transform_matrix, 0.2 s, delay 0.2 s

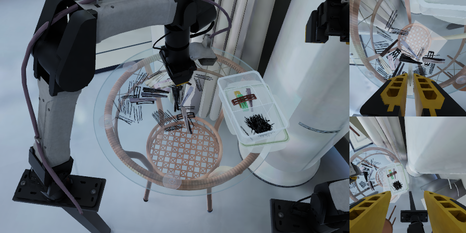R 275 -255 309, 46 -2 -89, 2 -100 3, 60. L 307 53 106, 4 -2 -100, -88 -48 -2, 9. Camera -199 1 695, 54 7 -84, 12 -99 0
right matrix: 0.889 0.016 0.457 0.275 0.027 -0.999 -0.017 -0.255 0.457 0.028 -0.889 0.309; gripper: 0.060
left matrix: 0.478 -0.878 0.038 0.307 -0.878 -0.479 -0.024 0.053 0.039 -0.022 -0.999 0.106; gripper: 0.009

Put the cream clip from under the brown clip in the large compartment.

right matrix: 0.889 0.017 0.457 0.275 0.027 -1.000 -0.015 -0.255 0.456 0.026 -0.889 0.308
left matrix: 0.492 -0.865 0.097 0.320 -0.857 -0.501 -0.122 -0.020 0.154 -0.023 -0.988 0.126; gripper: 0.005
